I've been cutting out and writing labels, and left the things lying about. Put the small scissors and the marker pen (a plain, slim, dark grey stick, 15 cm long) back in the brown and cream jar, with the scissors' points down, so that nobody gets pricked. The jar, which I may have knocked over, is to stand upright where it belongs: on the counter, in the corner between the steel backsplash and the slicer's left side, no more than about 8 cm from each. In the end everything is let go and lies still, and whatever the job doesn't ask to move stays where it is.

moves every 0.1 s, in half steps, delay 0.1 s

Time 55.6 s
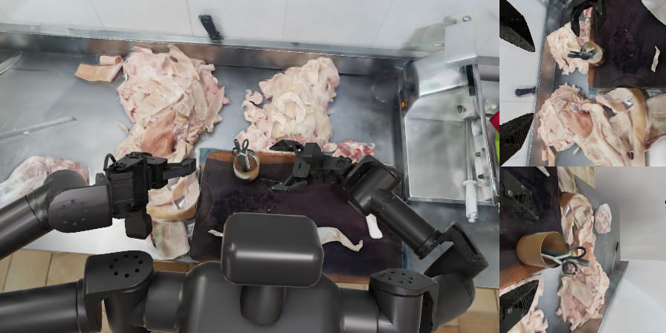C569 R506781364412541525528499596095e612732280 L455730351523577560403515518095e374668261

R497502496
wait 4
R490506501
R480512505
R475516506
R473516508
R477512507500502500500
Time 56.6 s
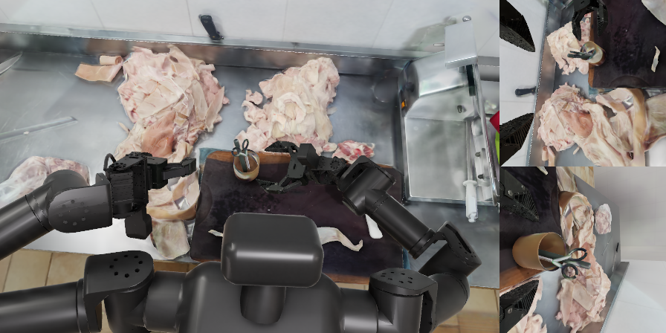C569 R502784364412541525527500596095e609735281 L455730351523577560403515518095e374668261

R477510507
R477510507
R473512508
R473512510
R477510509
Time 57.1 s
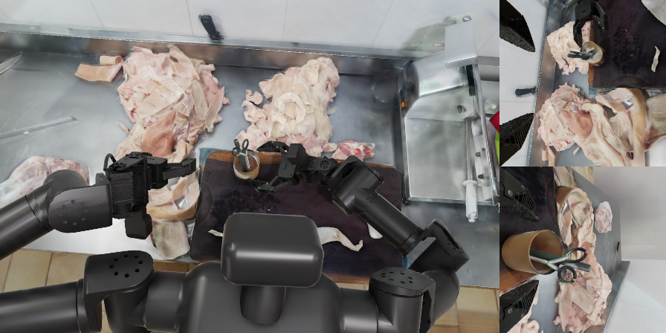C569 R496787366412541526528500596095e605737283 L455730351523577560403515518095e374668261

R489504506500500500468
R496500503500500500468
R500500502500500500472
R500500502500500500484
R500500502502500500489
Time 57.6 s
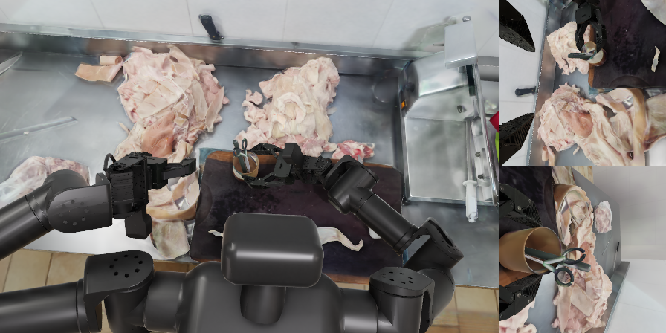C569 R494787366412540526528501596075e603738284 L455730351523577560403515518095e374668261

R500500502502500500489
R500500502500500500489
R514476502
R527452502
R542424510
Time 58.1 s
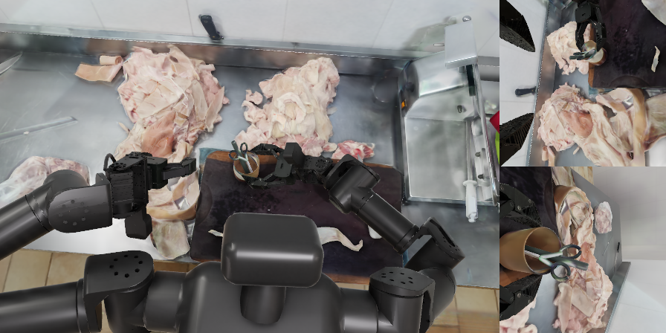C569 R495786366412541525528502596075e605737284 L455730351523577560403515518095e374668261

R550410513
R552406513
R552406511
R550406511
R552406511
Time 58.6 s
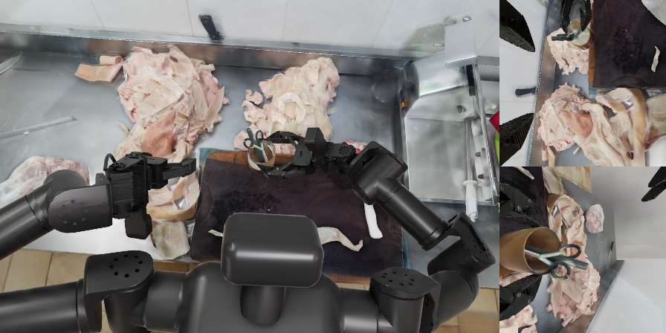C569 R507766367412541525528502596075e615727283 L455730351523577560403515518095e374668261

R552406511
R552408511
R532442510
R513474508
R500494500
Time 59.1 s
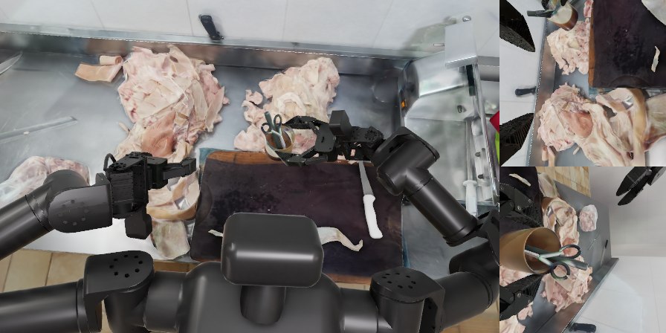C569 R517748369412541526528501596075e622718281 L455730351523577560403515518095e374668261

R500494500
R500496502
R500496502
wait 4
R504500512502504500490e498502502
R514498544504512501490e493506507
R529496589507524505490e486512514
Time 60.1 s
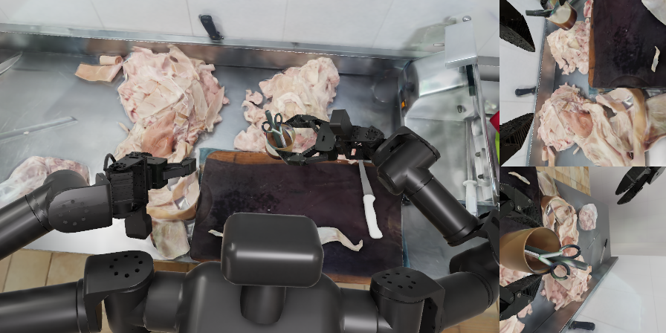C569 R517747371413540528530500595075e621718282 L455730351523577560403515518095e374668261

R547496631509536507490e477518523
R569496660509548509490e470524529
R592498677510556511490e464528531
R615506682510562511490e459528536
R634518677508568511490e453528539
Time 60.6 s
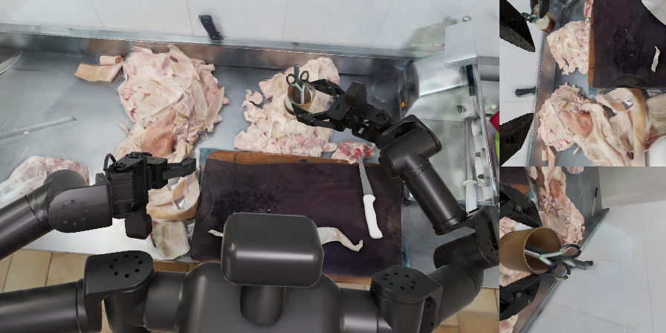C569 R539747413433530568570495571075e614724289 L455730351523577560403515518095e374668261

R650534660503570510490e447528540
R661552637499570510490e443526542
R665568610495570509490e441522541
R658586576493568507490e439520539
R644596546491564505490e440518535
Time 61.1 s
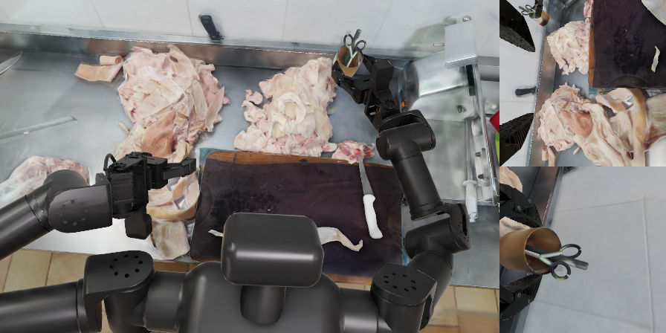C569 R578759444480527594598500520075e602729297 L455730351523577560403515518095e374668261

R624606517486558504490e442514533
R602602495484552502490e446510530
R580592482486544502490e453506525
R557578478488534500490e460504520
R537560477490524499490e470502514
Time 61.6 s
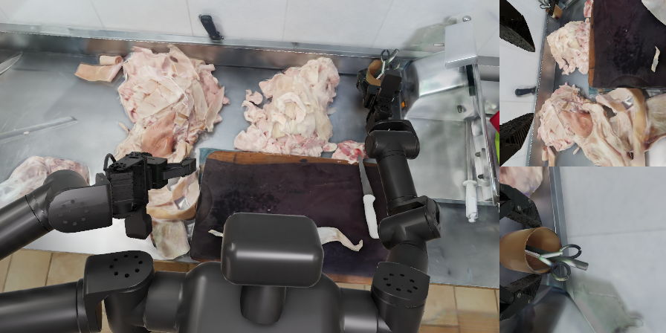C569 R610786444528538588595501470075e589732304 L455730351523577560403515518095e374668261

R516534486494514501490e481502509
R503512495498506500490e491500505
hold
R496498503
R496500501
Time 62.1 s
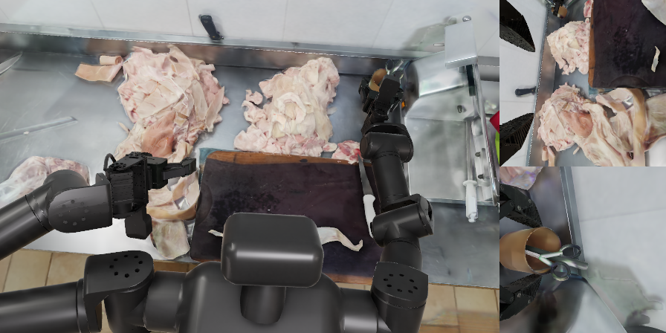C569 R613790442533541585593501463075e586732306 L455730351523577560403515518095e374668261

R496500501
hold
hold
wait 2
R498506498
R498510498
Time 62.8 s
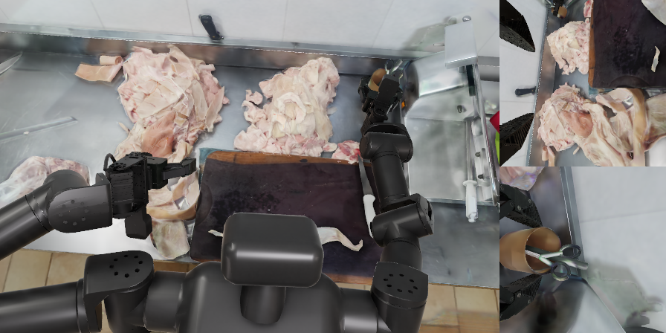C569 R612790442533541585593500464075e586732306 L455730351523577560403515518095e374668261

R498512498
R500510500
R500508502
R498506502
R496506501
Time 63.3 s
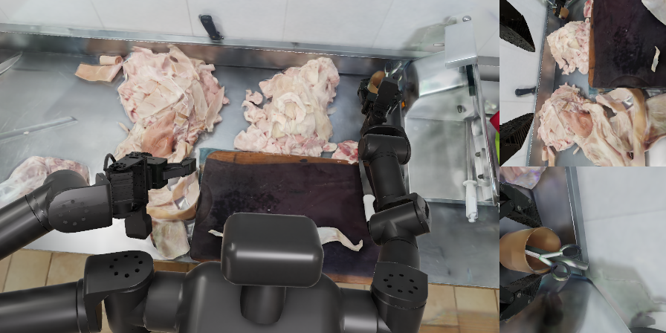C569 R612793442533541585593500463075e584732307 L455730351523577560403515518095e374668261

R498506500
R500506500
R498506500
R498506502
R498508502
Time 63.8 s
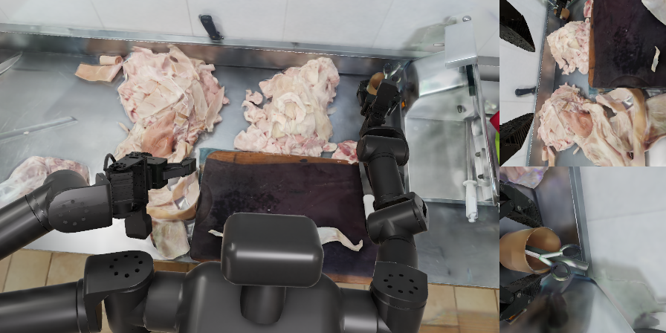C569 R612795442533541585593500463075e583732308 L455730351523577560403515518095e374668261

R498506500
R498506500
hold
hold
hold
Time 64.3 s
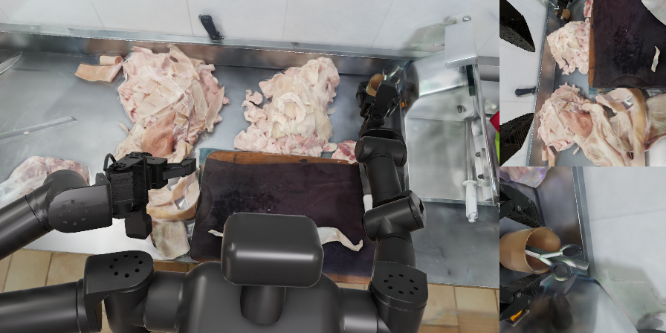C569 R612796442533541585593500463075e581731309 L455730351523577560403515518095e374668261

hold
hold
R498500500498500500516
R500500500498500500516
R502500500500500500514
R504504497500500500507
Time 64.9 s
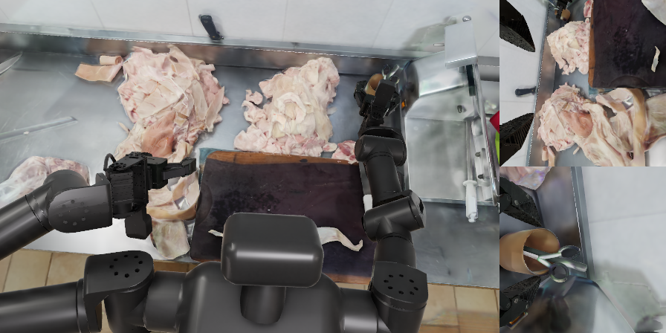C569 R611796442533541585593500464086e581731309 L455730351523577560403515518095e374668261

R502504498
hold
hold
hold
R493478483
R487456466
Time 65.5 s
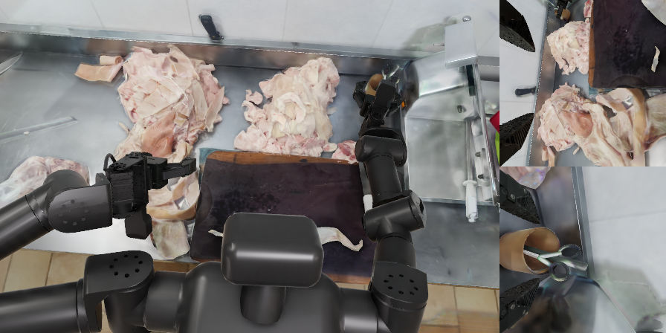C569 R611795442533541585593500464091e583732307 L455730351523577560403515518095e374668261

R484438444500498498504
R482436430
R477434426
R475438423
R472442419
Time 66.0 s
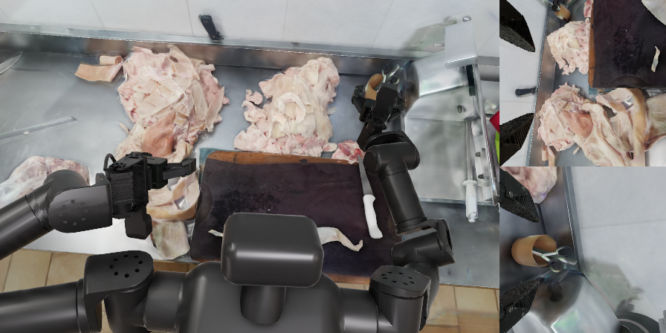C569 R605778425533542585593499464094e600738288 L455730351523577560403515518095e374668261

R475442421
R487468451
R498492484
R501504496
R502500500
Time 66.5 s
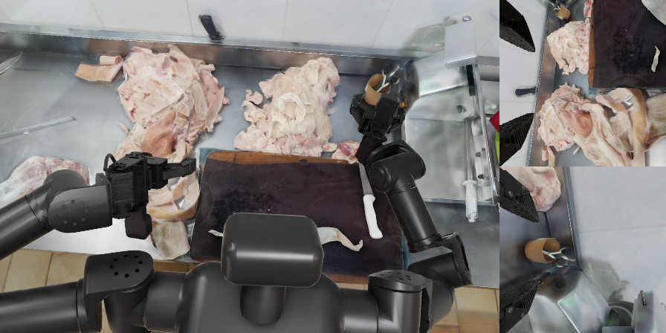C569 R601770416533541585593499464094e606739279 L455730351523577560403515518095e374668261

hold
hold
hold
hold
hold
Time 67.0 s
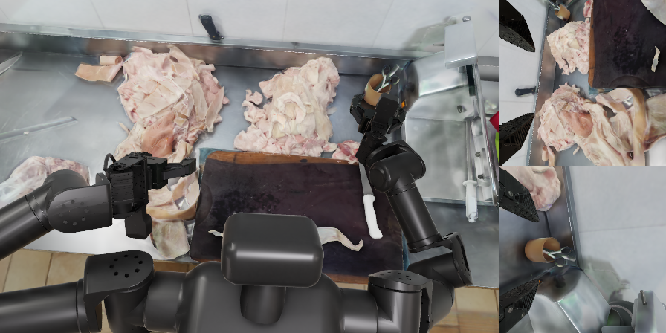C569 R601770415533541585593499464094e606739279 L455730351523577560403515518095e374668261

hold
hold
hold
hold
hold
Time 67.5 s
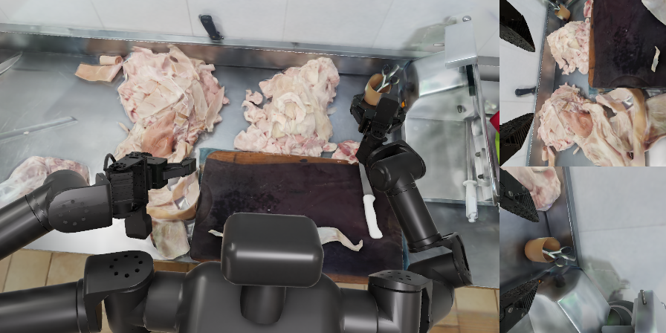C569 R601770415533541585593499464094e606739279 L455730351523577560403515518095e374668261

hold
hold
hold
hold
hold
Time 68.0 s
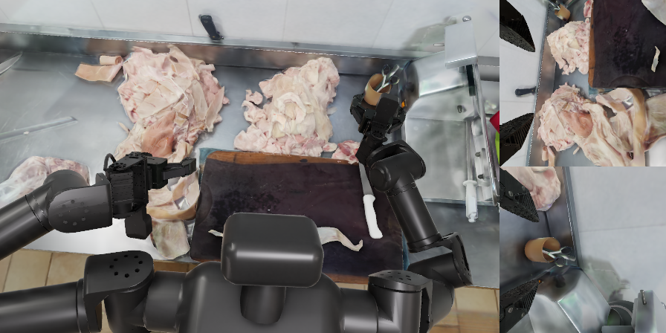C569 R601770415533541585593499464094e606739279 L455730351523577560403515518095e374668261

done
